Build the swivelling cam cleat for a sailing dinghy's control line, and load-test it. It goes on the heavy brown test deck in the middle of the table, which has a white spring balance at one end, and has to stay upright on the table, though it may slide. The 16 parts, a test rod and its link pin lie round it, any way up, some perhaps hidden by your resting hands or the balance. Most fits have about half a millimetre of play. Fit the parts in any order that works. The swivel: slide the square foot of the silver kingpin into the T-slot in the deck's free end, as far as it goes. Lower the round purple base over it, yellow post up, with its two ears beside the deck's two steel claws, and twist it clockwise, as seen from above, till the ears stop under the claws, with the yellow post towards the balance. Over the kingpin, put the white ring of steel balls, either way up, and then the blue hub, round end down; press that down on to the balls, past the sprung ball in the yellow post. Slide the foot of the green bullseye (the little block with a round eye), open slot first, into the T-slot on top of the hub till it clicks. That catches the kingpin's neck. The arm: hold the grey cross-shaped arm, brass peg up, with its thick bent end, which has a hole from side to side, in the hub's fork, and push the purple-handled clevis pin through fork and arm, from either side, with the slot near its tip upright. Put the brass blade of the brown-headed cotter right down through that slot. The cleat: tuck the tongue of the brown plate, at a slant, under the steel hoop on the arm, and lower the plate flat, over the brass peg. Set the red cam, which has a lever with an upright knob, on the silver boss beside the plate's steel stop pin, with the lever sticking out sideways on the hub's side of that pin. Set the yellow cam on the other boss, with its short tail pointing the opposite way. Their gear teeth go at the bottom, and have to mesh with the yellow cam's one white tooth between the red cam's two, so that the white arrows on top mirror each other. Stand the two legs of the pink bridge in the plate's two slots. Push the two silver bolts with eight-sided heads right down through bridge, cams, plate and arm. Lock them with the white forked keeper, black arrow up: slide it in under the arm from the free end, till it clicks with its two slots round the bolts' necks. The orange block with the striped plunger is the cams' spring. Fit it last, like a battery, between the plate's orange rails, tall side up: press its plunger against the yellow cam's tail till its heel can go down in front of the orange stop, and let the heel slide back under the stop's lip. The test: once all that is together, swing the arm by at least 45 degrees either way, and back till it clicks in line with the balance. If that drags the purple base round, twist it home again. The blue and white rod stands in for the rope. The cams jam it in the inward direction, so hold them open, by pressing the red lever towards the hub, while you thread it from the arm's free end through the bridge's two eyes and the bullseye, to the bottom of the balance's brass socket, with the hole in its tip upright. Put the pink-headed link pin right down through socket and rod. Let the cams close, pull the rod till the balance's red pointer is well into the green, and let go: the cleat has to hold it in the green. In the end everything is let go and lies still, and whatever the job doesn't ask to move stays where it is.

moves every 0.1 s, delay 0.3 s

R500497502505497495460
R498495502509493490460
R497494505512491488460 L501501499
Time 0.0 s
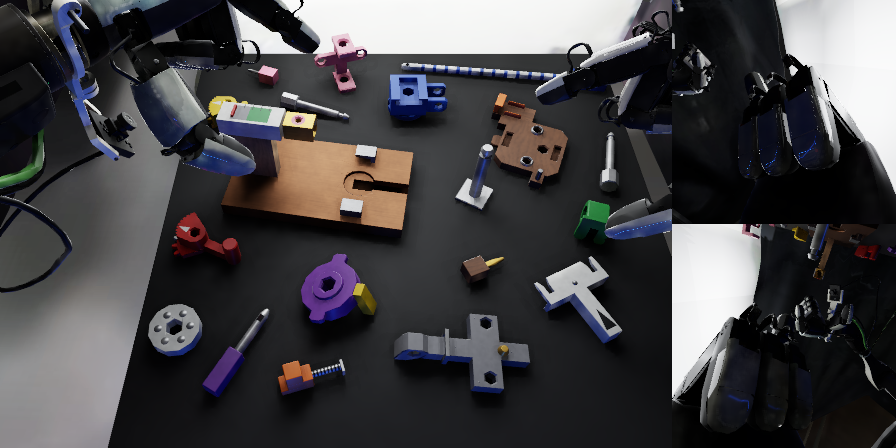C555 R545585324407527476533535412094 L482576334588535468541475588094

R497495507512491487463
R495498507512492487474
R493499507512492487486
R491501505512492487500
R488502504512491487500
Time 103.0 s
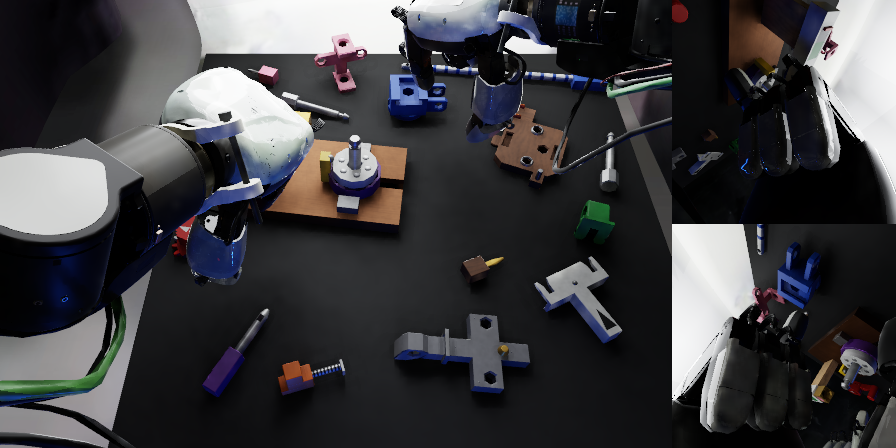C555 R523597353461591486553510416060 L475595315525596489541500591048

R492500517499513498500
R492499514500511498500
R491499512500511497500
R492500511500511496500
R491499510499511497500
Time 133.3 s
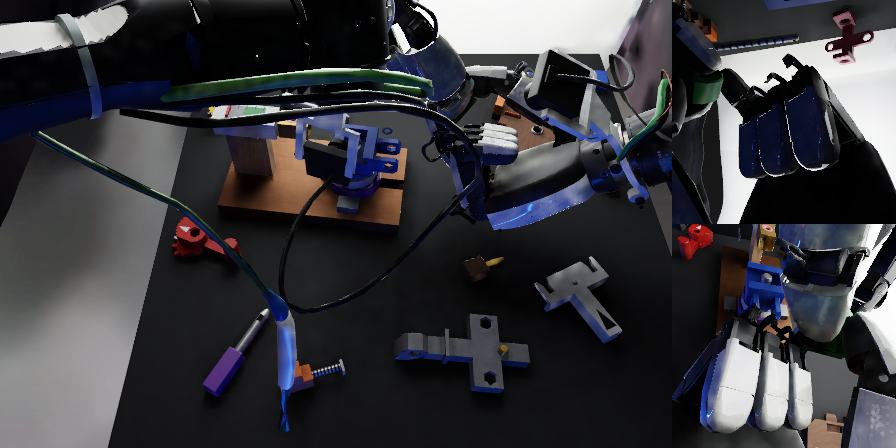C555 R520588346456509589560429537016 L520588346589545509477526594024

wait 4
R500500500500500500520
R500500501500499500520
R503500498500499500516
R506499495500500500509
R509499490500501500507
R511499486500501499506
R510500491500501499505
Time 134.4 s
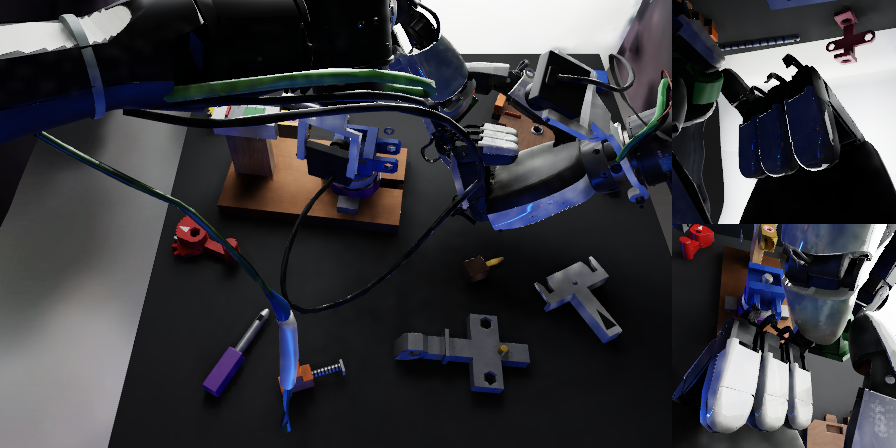C555 R520588345455508589560430537023 L520588346589545509477526594024

R510499493500500499505
R508499492500500500505
R507499492
R507500493
R506500493
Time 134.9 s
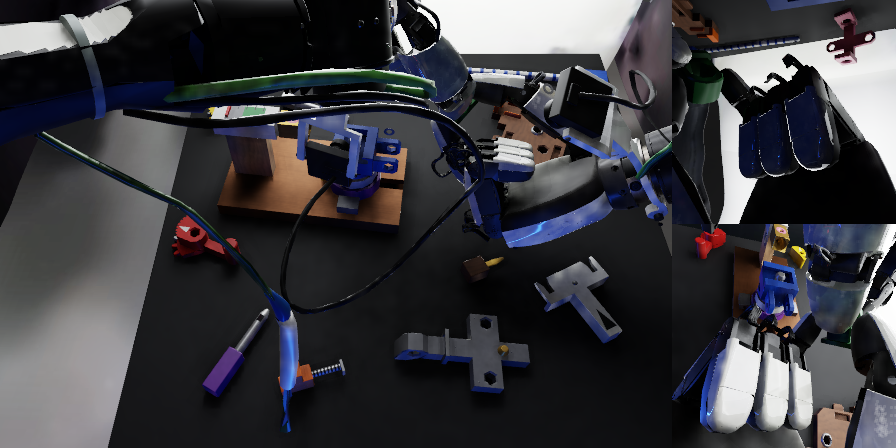C555 R522587341455508589560429537025 L520588346589546509477526594024

R507499493
R507499494
R506500497
R504500500
R503500501
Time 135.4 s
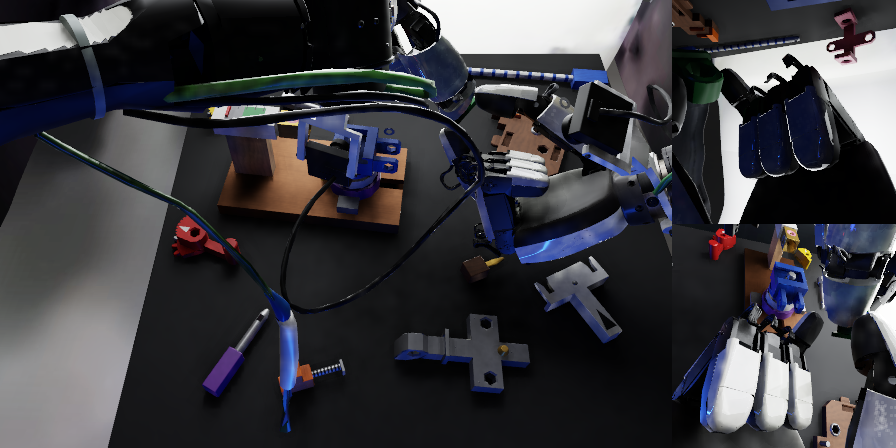C555 R524587336454508589560430538025 L520588346589546509477526594024

hold
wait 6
L488491497501501501490
L477482494501502503490
L467475489503505508490
L465471485505507511490
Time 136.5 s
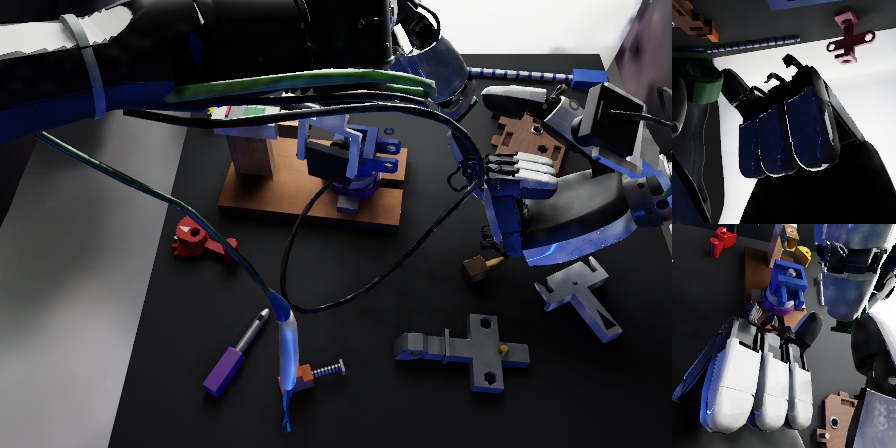C555 R525587336455508589560429537025 L519588346588546508478526594024

L471476481505509512490
L477482480504509512490
L483489481504509513490
L486493482504509514490
L488498483504509514490
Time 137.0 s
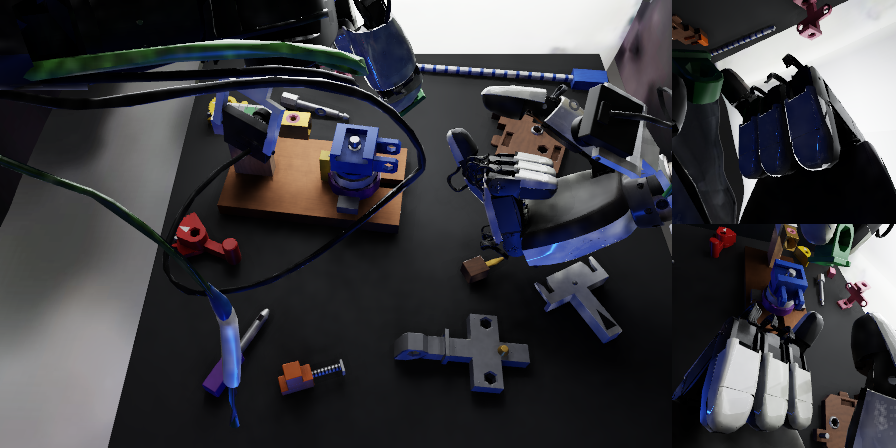C555 R525587336455508589560429537025 L507579340579561501485517597024

L489500484504509514490
L490503485504509515490
L492506486505509515490
L494509488505509515490
L495514488504509515490
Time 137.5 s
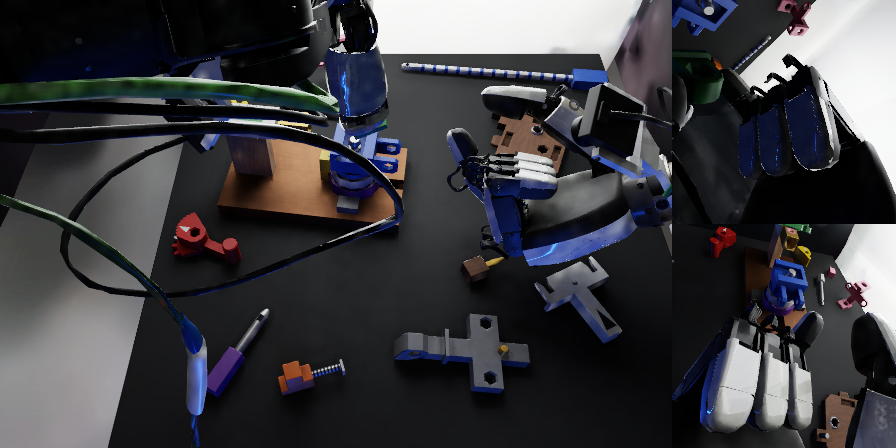C555 R525587336455508589560429537025 L499577332558581495499507600024

L497518492503509514490
L500519494502508512490
L502516496502506509490
L504514498501504506490
L504512500500503504490
